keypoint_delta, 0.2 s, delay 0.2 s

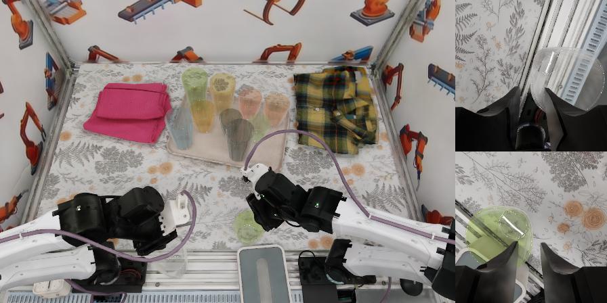R 96 855 292, -44 82 37, 73 9 68, 26. L -152 814 217, 52 85 13, 32 -5 -95, 29. Camera 960, 1 87 49, 100 -1 0

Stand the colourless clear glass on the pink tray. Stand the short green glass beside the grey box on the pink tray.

R493516505493497497499499504 L508512502510492506514491498
